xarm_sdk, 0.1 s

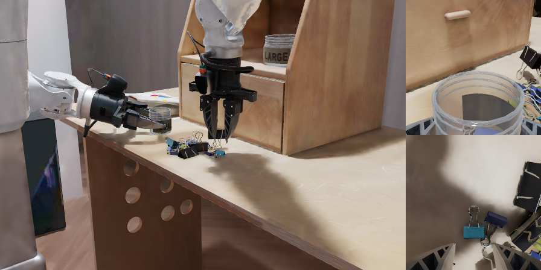R 407 -113 41, 0 2 -100, -30 95 2, 28. L 381 73 35, 69 -68 -26, -70 -71 0, 50. Camera -197 -792 323, 61 74 -29, 77 -64 -1
right.set_servo_cartesian([406.9, -113.0, 40.5, 179.1, 0.4, -162.5])
right.set_gripper_position(270)
left.set_servo_cartesian([381.0, 72.9, 35.1, 179.4, -75.1, -44.2])
left.set_gripper_position(482)

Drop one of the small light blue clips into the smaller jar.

right.set_servo_cartesian([406.9, -112.7, 32.5, 180.0, -0.1, -163.4])
right.set_gripper_position(267)
left.set_servo_cartesian([381.0, 73.0, 35.2, 179.8, -75.2, -44.6])
left.set_gripper_position(86)
